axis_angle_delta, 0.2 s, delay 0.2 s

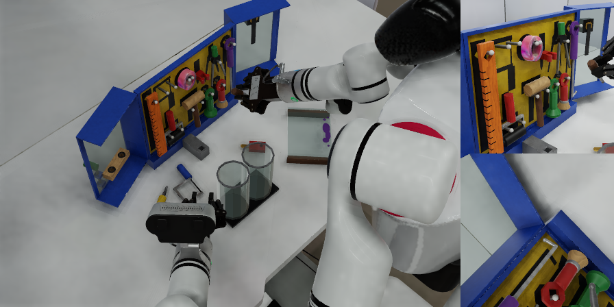R 431 -15 156, 77 7 -63, -51 66 -54, 14. L 302 212 150, 62 -66 -42, -73 -68 0, 23. Camera -146 582 1050, 43 -42 -80, -70 -72 0

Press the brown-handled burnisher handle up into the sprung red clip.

right position: 2.5 2.3 2.5; rotation: 0.89 -0.20 -0.40 31.5; gripper: 0.0
left position: 0.0 0.0 0.0; gripper: 2.3
